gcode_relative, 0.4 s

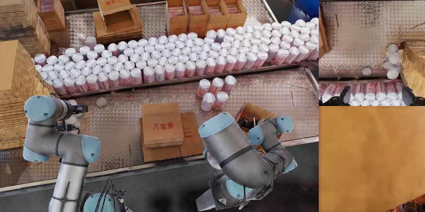R 306 -472 59, 36 23 -90, 65 64 42, 62. L 372 360 404, 43 0 -90, 2 100 1, 87. Camera -116 70 1254, 47 -8 -88, -16 -99 0

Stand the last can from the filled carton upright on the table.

T1 G91 G1 X0.0 Y-0.5 Z87.8 A0.0 B0.0 C0.0 S22.1
